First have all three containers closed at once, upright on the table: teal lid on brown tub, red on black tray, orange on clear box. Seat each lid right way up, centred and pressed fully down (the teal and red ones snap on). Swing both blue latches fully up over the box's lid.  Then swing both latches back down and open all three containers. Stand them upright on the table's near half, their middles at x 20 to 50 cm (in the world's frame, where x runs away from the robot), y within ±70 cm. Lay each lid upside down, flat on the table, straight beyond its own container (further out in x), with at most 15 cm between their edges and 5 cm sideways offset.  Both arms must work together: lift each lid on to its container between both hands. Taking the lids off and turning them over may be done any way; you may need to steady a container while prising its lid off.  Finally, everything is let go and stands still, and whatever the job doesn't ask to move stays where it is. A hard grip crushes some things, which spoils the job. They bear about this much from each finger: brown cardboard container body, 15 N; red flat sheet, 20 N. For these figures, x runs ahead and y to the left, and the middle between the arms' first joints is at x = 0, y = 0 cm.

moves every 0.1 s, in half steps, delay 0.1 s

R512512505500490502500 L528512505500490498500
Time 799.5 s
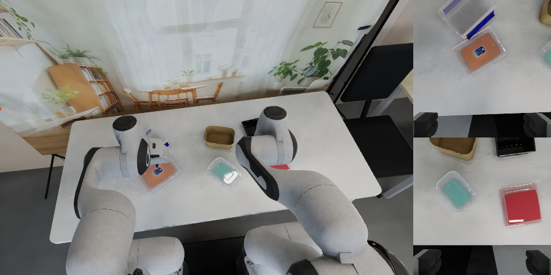C557 R551724368500600498599501512078e563636255 L439720359499600501600500508078e451637243

R523524510500480504500 L554526507500478496500
R535536513499470506500 L577538511501470494500
R543546516499466506500 L593550515501466494500
R545552516497464506500 L599558516501464492500
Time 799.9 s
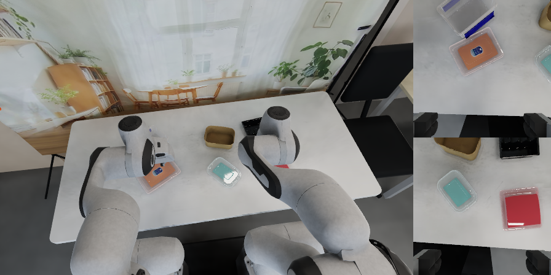C557 R554726369498600499598503520078e564636256 L445721360500600502599499517078e452636244

R543554516498462504500 L597560515501462492500
R540554518500462504500 L595560515499460492500
R540554518500460504500 L595558515499460492500
R538552518500462504500 L593558515499460492500
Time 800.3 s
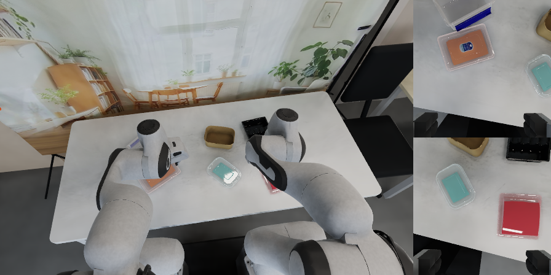C557 R560732371495600498593505536078e565634261 L459728362503600503594496534078e453635248

R541552516499462506500 L595558515499462492500
R540552518499462506500 L595558515497460492500
R540552518499462506500 L595558515497462490500
R540550520500460504500 L597558517497460490500
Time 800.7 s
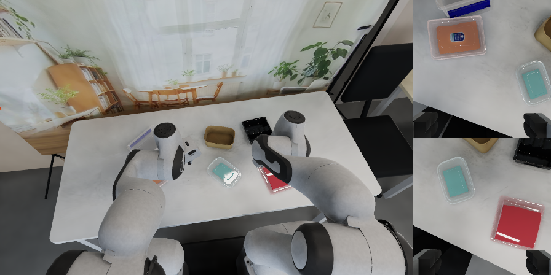C557 R566738373492600498585508552078e567632268 L472734363505600504586494550078e454633255

R542550520500460504500 L599556519497460490500
R542548522500462504500 L599554519497460490500
R544548524502462504500 L600554522495462489500
R544548526502462504500 L602554522495462489500
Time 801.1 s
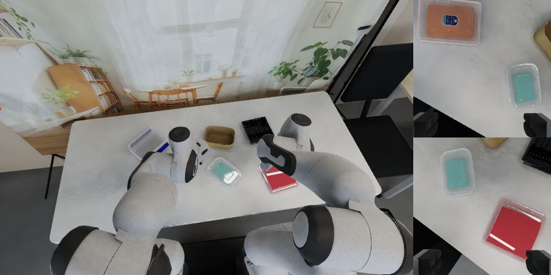C557 R572744374489599497574510567078e569631275 L484741365508600505576491565078e456631263

R542548526502462504500 L602554522495462489500
R542550526501462506500 L603556520493460487500
R540550526501462506500 L605558520493460487500
R540550526501464506500 L603558520493460487500
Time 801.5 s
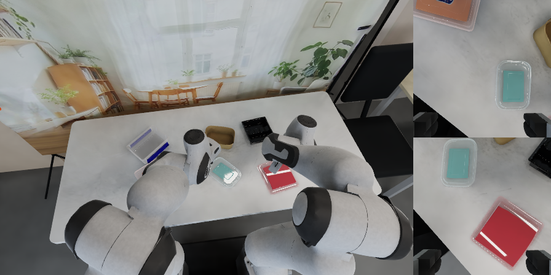C557 R578749377487599497560510579078e570630283 L497747367510599506563489577078e458630273

R542550526501464506500 L603558520493460487500
R542552526501464506500 L600558522493462487500
R544552526501464506500 L598558523493462489500
R544552524501464506500 L598558523493462489500
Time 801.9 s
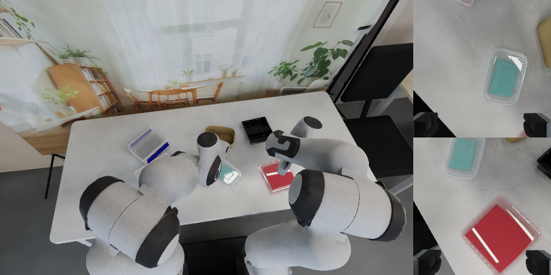C557 R583754379484599496547511588078e569630291 L509752368513599506549488587078e459631284

R546552524504464504500 L600560524491462489500
R546552524504464504500 L602560522491462489500
R546552524504464504500 L605560520491462489500
R546554524504464504500 L605562520491462487500
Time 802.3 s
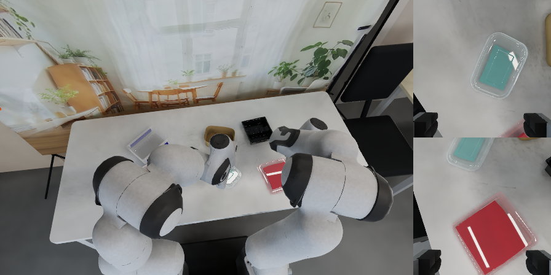C557 R589761381481598495528510595078e567631302 L524759371516598507530489595078e461634299

R546554524504464504500 L601562520491462489500
R548554525504464504500 L600564522491464489500
R552554523504464504500 L600564522493464489500
R552554521504464504500 L598562521493464489500
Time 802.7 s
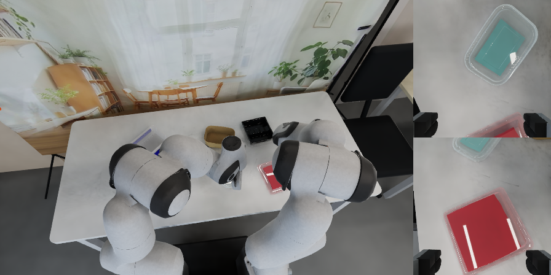C557 R594767384479598495511507599078e565634313 L537765372520598506512491599078e466639311

R548554521503464506500 L598564521493462491500
R544554520503464508500 L598564523493462491500
R540552520501466508500 L592560523493466491500
R531542517501474508500 L572550521495474493500
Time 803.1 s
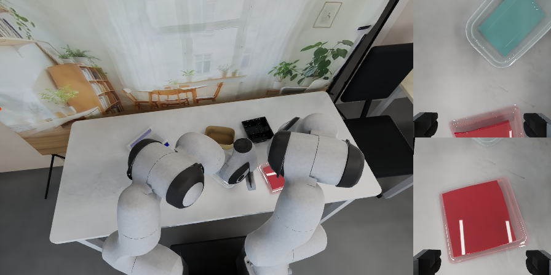C557 R601773386478597495494504600078e564638323 L550771374523597507494495600078e473645318

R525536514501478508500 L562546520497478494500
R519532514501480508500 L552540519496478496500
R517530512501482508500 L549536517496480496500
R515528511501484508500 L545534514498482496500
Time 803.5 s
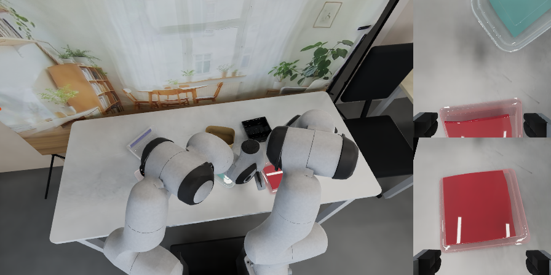C557 R605776388477597494484502599078e565641329 L558775376524597506484497599078e479650321

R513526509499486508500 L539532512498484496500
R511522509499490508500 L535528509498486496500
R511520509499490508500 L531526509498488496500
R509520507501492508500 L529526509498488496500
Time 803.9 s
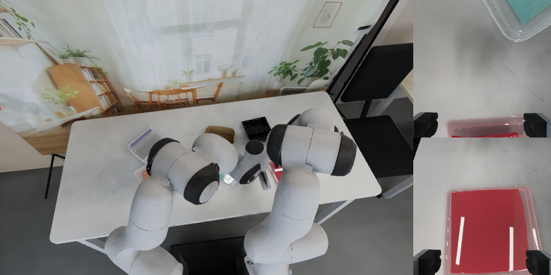C557 R607779389476597493476502597078e566643332 L563778377525597507478499598078e483653323

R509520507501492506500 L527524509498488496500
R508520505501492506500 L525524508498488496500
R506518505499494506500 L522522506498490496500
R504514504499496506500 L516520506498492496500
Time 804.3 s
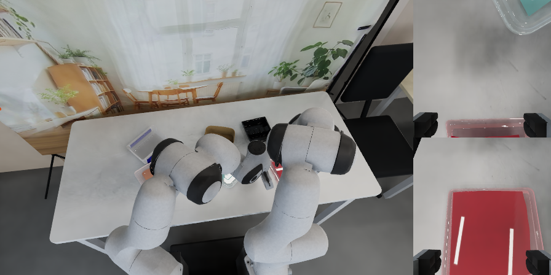C557 R608780389476597493473500596078e566644333 L566779377525596507475499597078e485655324

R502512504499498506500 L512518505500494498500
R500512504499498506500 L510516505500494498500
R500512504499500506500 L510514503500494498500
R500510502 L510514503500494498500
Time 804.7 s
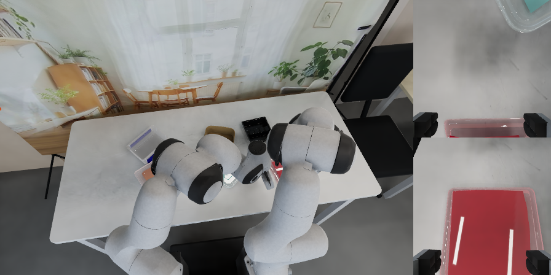C557 R609780389475597493472500596078e567644334 L566780378525596507474500596078e485656324

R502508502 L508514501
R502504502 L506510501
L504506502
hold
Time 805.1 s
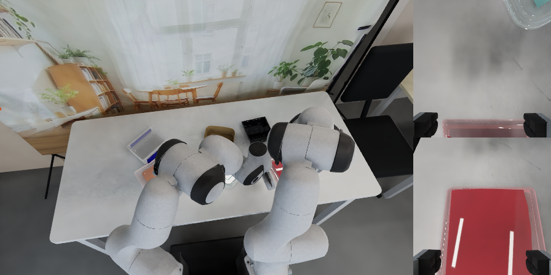C557 R609782390473596492472500596078e567646335 L567781377526596508472500596078e487657324

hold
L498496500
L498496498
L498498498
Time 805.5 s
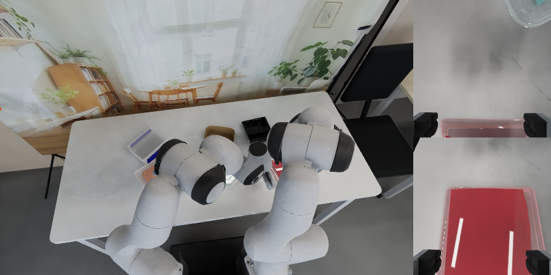C557 R609782390473596492472500596078e567646336 L568782378526596508471500596078e487658324

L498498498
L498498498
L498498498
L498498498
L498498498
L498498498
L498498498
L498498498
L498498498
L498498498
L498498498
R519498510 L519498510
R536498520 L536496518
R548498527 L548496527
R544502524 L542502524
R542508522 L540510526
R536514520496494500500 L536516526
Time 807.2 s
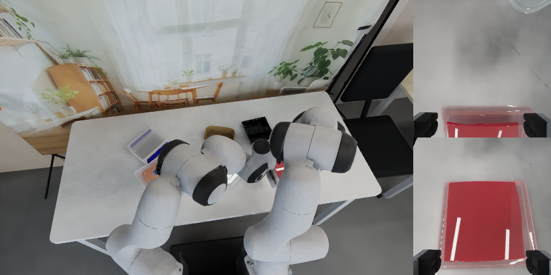C557 R613779393473596495474498596078e569646336 L573779380527596509472499596078e489658324

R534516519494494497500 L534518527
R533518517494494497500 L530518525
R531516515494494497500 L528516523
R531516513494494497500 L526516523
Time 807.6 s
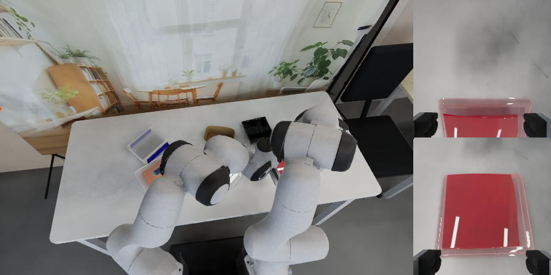C557 R617779395473596495474498596078e570648338 L576779382527596509472499596078e490661325

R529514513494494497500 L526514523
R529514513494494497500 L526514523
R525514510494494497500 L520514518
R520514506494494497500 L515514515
